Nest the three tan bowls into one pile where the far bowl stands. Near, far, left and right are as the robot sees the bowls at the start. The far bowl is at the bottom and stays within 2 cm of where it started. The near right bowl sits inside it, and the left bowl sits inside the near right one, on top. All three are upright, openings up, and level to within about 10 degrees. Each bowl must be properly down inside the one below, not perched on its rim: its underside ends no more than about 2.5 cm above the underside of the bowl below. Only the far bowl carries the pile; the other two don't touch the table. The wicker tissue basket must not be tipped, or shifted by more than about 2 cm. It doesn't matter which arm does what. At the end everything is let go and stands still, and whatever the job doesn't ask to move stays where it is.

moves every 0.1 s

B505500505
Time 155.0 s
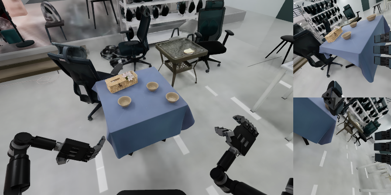C545 R614685371479577560403490479114e611643264 L393694353469535588595506531114e381642264 E500545

R504495503 B510501510
R504495503 B514501515
R503497502 B518501517
R503497502 B519502519
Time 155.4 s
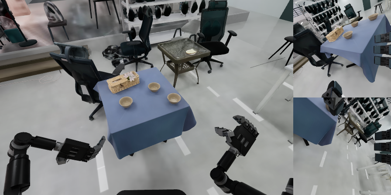C545 R614685371479577560403490479114e611643263 L393694353469535588595506531114e381642264 E500545

R503497502 B519502520
R501498501 B519502521
B519502521
B519502521
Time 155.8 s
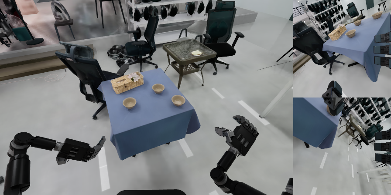C545 R614685371479577560403490479114e611643263 L393694353469535588595506531114e381642264 E500545

B519502521
B519503521
B519503521
B519503521
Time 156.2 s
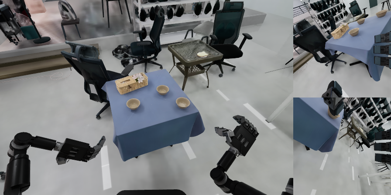C545 R614685371479577560403490479114e612643263 L393694353469535588595506531114e381642264 E500545

B519502521
B519502521
B519502521
B519502521
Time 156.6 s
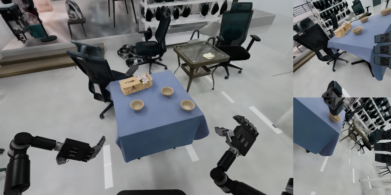C545 R614685371479577560403490479114e611643263 L393694353469535588595506531114e381642264 E500545

B520502521
B520502522
B520502522
B519502521
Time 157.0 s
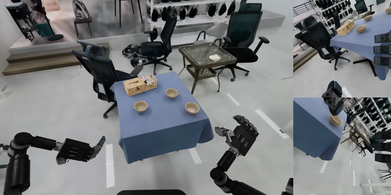C545 R614685371479577560403490479114e612643263 L393694353469535588595506531114e381642264 E500545

B519502521
B519502521
B519502521
B519502521
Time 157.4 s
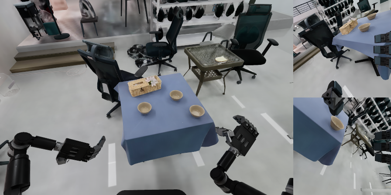C545 R614685371479577560403490479114e611643263 L393694353469535588595506531114e381642264 E500545

B519502521
B519502521
B519502521
B520502521
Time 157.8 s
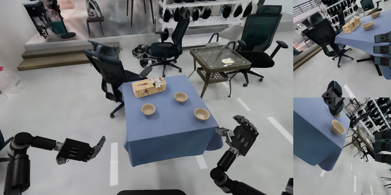C545 R614685371479577560403490479114e611643263 L393694353469535588595506531114e381642264 E500545

B520503521
B520503521
B519503522
B519502521
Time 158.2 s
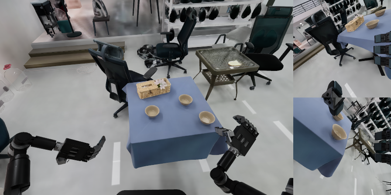C545 R614685371479577560403490479114e612643263 L393694353469535588595506531114e381642264 E500545

B519502521
B519502521
B519502521
B519502521
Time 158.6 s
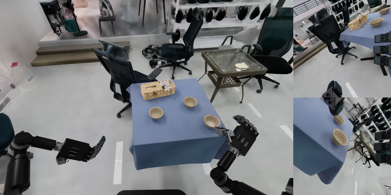C545 R614685371479577560403490479114e611643263 L393694353469535588595506531114e381642264 E500545

B519502521
B520502521
B520502521
B520502522
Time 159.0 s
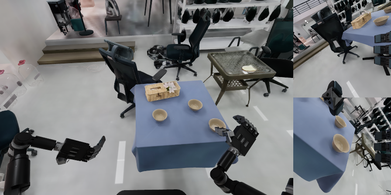C545 R614685371479577560403490479114e611643263 L393694353469535588595506531114e381642264 E500545

B519502521
B519502521
B519502521
B519502521
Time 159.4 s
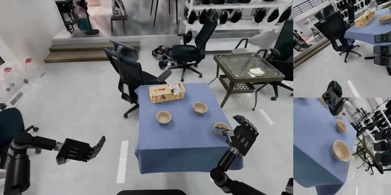C545 R614685371479577560403490479114e611643263 L393694353469535588595506531114e381642264 E500545

B519502521
B519502521
B520502521
B520502521
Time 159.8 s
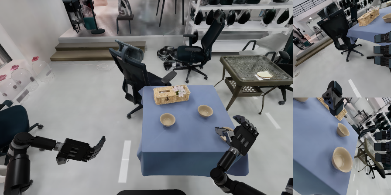C545 R614685371479577560403490479114e611643263 L393694353469535588595506531114e381642264 E500545

B520502521
B520502521
B519502521
B519502521
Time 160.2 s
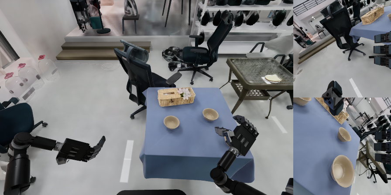C545 R614685371479577560403490479114e611643263 L393694353469535588595506531114e381642264 E500545

B519502521
B519502522
B519502521
B520502521
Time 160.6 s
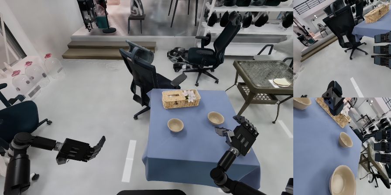C545 R614685371479577560403490479114e611643263 L393694353469535588595506531114e381642264 E500545

B520502521
B520502521
B520501521
B519501522
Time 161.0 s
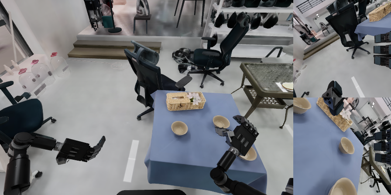C545 R614685371479577560403490479114e611643263 L393694353469535588595506531114e381642264 E500545

B519501522
B519502521
B519502521
B519502521
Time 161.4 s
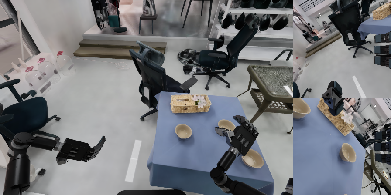C545 R614685371479577560403490479114e612643263 L393694353469535588595506531114e381642264 E500545

B515501516
B510501511
B505501506
hold
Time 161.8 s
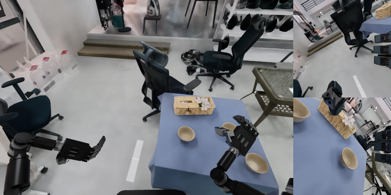C545 R614685371479577560403490479114e612643263 L393694353469535588595506531114e381642264 E500545

hold
hold
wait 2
R506505495497500499500e505500496
R521519481491501497500e517499485
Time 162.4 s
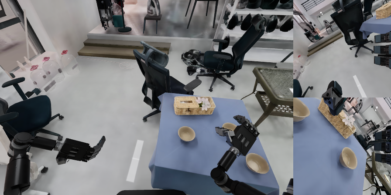C545 R616686370481579558403491480114e614643261 L393694353469535588595506531114e381642265 E500545

R539533462483503495500e531497472
R553541447477503493500e543492462
R557538438474501492500e550485457
R555531436474499492500e552479458
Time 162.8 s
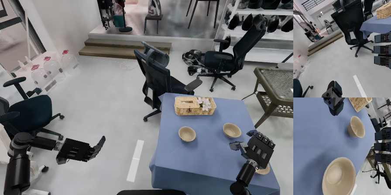C545 R637701348492596529401497484114e631639247 L393694353469535588595506531114e381642265 E500545

R547522441476498492500e547476464
R535514452480497493500e537478474
R520507471488498496500e523485484
R508502489496499499500e509494494
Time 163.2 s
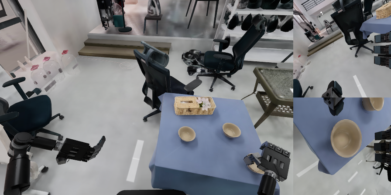C545 R650707331501600505402501482114e644631238 L393694353469535588595506531114e381642264 E500545

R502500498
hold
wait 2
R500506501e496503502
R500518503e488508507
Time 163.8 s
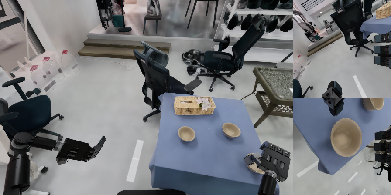C545 R651708332501600505402502482114e644632238 L393694353469535588595506531114e381642264 E500545

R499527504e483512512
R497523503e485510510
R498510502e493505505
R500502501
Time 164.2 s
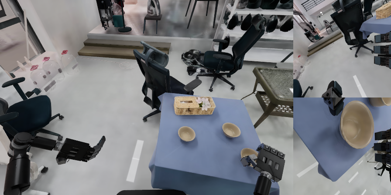C545 R651716333500600504402501482114e639635241 L393694353469535588595506531114e381642264 E500545

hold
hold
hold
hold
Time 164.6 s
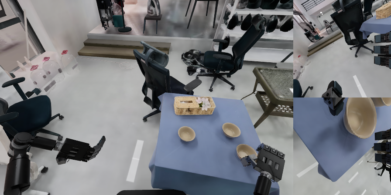C545 R651716333500600504402501482114e640635241 L393694353469535588595506531114e381642264 E500545

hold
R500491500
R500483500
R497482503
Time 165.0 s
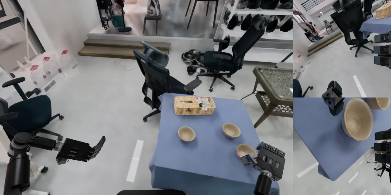C545 R649712333500600505402501481114e641634240 L393694353469535588595506531114e381642264 E500545

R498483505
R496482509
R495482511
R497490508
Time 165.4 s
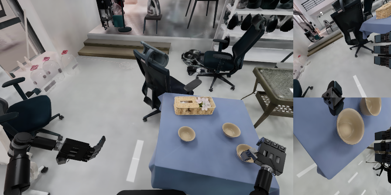C545 R647705337500600505402501481114e644632240 L393694353469535588595506531114e381642264 E500545

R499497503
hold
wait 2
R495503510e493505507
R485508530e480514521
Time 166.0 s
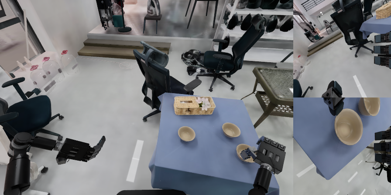C545 R647705340501600504402502482114e643633242 L393694353469535588595506531114e381642264 E500545

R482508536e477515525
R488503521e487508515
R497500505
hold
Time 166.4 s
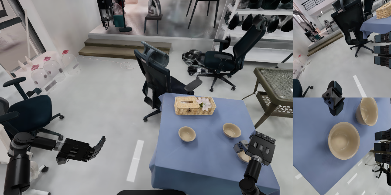C545 R643706348500600506402501481114e637637248 L393694353469535588595506531114e381642264 E500545

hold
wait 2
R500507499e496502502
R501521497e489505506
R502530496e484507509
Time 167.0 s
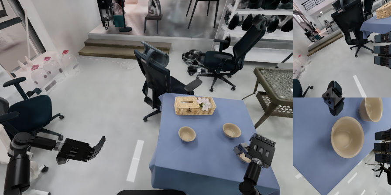C545 R644712346501600505402502482114e635637248 L393694353469535588595506531114e381642264 E500545

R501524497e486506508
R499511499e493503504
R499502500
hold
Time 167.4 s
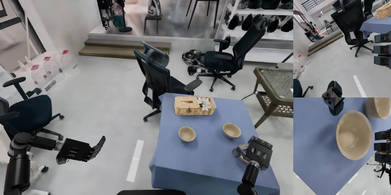C545 R644717346500600504402501482114e633639250 L393694353469535588595506531114e381642264 E500545

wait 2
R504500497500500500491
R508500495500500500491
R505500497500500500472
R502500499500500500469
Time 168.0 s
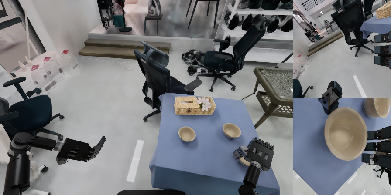C545 R645716345500600505402501482077e633638249 L393694353469535588595506531114e381642264 E500545

hold
hold
hold
hold
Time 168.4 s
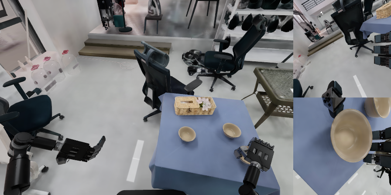C545 R645716345500600505402501482076e634638249 L393694353469535588595506531114e381642264 E500545

hold
R500487500
R500473500
R500470505
R500472510
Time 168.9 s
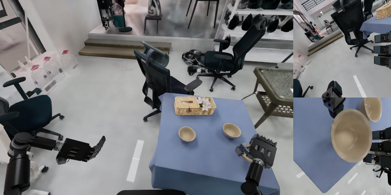C545 R644707346500600505402501481076e638636247 L393694353469535588595506531114e381642264 E500545

R499471517
R498471521
R499483514
R500496504
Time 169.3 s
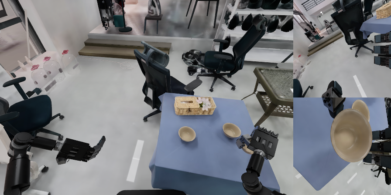C545 R644698352500600505402501482076e641635248 L393694353469535588595506531114e381642264 E500545

hold
hold
hold
R497499511501497500500e501500505
R488499537502488499500e505500519
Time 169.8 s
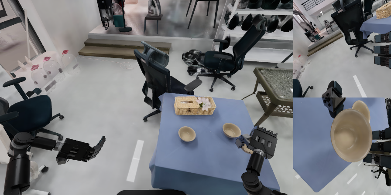C545 R643698356499600506403501477076e642635251 L393694353469535588595506531114e381642264 E500545

R481499563503479498500e510498534
R483500573501475497500e514494543
R494503566498477496500e515491543
R506505550496483495500e513490536
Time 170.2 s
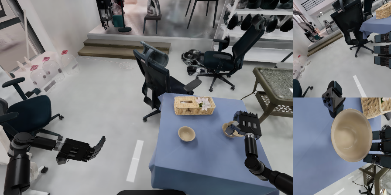C545 R637700382501600506415504447076e646633265 L393694353469535588595506531114e381642264 E500545

R509504529496490496500e509492523
R505501512498496498500e504496509
R502500503
hold
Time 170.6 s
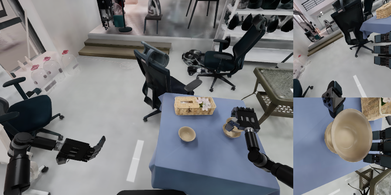C545 R638700388503600503419504442076e648631271 L393694353469535588595506531114e381642264 E500545

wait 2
R499506500
R499512500500501501500
R499513500
R499512500
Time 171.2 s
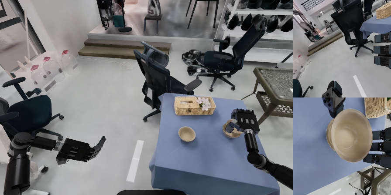C545 R640705387503600503418504443076e646632272 L393694353469535588595506531114e381642264 E500545

R499513500
R499512500
R499512501
R500513501
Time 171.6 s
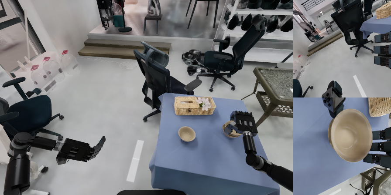C545 R640710387503600503418504443076e642634274 L393694353469535588595506531114e381642264 E500545

R499510500
R499507500
R499505500
R499504500
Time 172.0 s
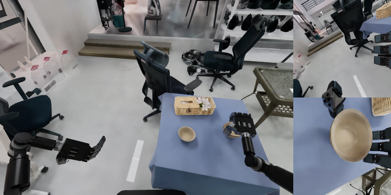C545 R640713387503600503418504443076e639635275 L393694353469535588595506531114e381642264 E500545

R500502500499500501531
R500501500499500501531
R500500500500500500510
hold
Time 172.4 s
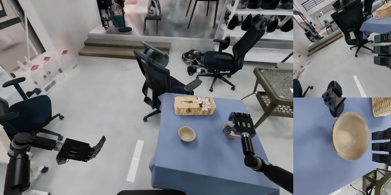C545 R639713387502600502418503443106e639635275 L393694353469535588595506531114e381642264 E500545

hold
hold
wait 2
R500489500500500500508
R500478501500500500508
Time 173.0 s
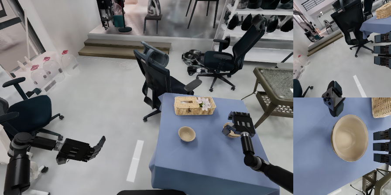C545 R638711388503600502418503442113e641634274 L393694353469535588595506531114e381642264 E500545

R496474500
R492476499
R486477499
R481477499
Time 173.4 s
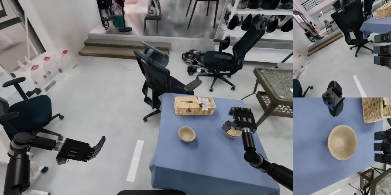C545 R634700388503600503418504443114e645633270 L393694353469535588595506531114e381642264 E500545

R489487499
R497497499
hold
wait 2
R478505500500496501500e494503502
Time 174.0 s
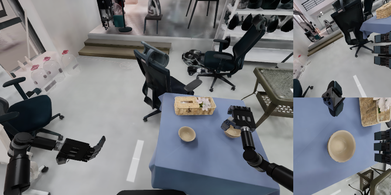C545 R631698387502600503418503442114e644633269 L393694353469535588595506531114e381642264 E500545

R421516496499485502500e480510506
R360523488499473503500e463516511
R401513491500481502500e474511508
R394506485501479501500e471510510
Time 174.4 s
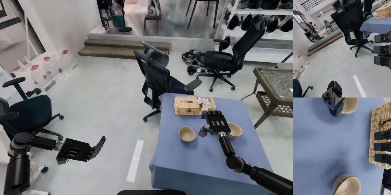C545 R589705382498600502438500421114e634637272 L393694353469535588595506531114e381642264 E500545

R372504476502474502500e464510513
R390501475501477502500e469508510
R456499489501491500500e487503505
R493499499
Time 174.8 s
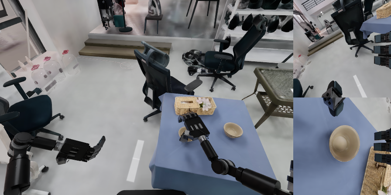C545 R555705375495600503459500409114e625640275 L393694353469535588595506531114e381642264 E500545

hold
hold
hold
R502507501e496501501
R506523503e487502504
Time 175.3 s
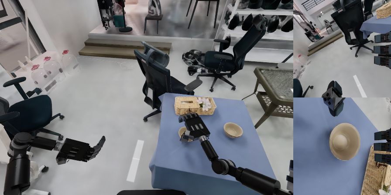C545 R557708375495600503458501409114e624640276 L393694353469535588595506531114e381642264 E500545

R509533503e480503505
R506526501e482502504
R501511500e491501502
hold
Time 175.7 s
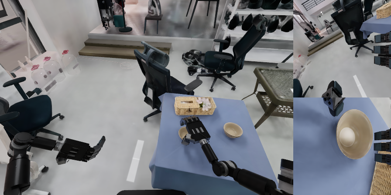C545 R560717376496600502458500409114e619641277 L393694353469535588595506531114e381642264 E500545

hold
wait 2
R504500501500500500492
R508500502500500500492
R506500502500500500470
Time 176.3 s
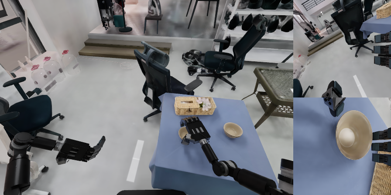C545 R560716376495600503458500409092e619641277 L393694353469535588595506531114e381642264 E500545

R502499501500500500468
hold
hold
hold
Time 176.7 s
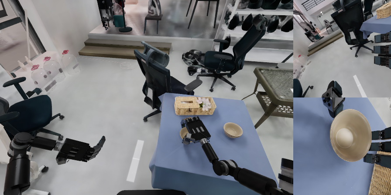C545 R560716376496600503458500409076e620640277 L393694353469535588595506531114e381642264 E500545

hold
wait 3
R500485500
R500470500
R507467500
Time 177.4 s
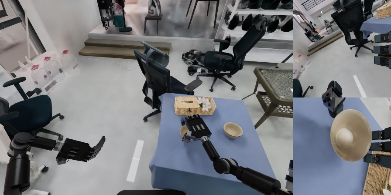C545 R560708377496600503459501409076e625640275 L393694353469535588595506531114e381642264 E500545

R512468501
R519470501
R523469501
R515483500
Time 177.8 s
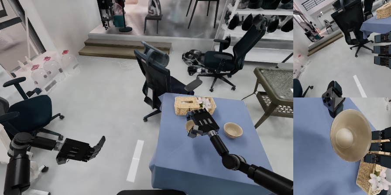C545 R568695378496600504458502409076e635637272 L393694353469535588595506531114e381642264 E500545

R505496500
hold
Re497502496
Re497502496
